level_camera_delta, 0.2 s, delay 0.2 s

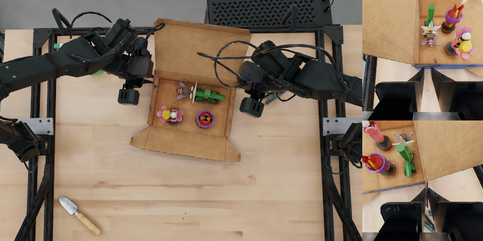R 166 767 178, -42 90 14, 31 0 95, 3. L -112 769 196, 56 82 -9, -14 -2 -99, 13. Camera 847, -2 100 9, 100 2 0

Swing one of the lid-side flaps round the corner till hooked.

R501501499499500499510 L501500499500501499499
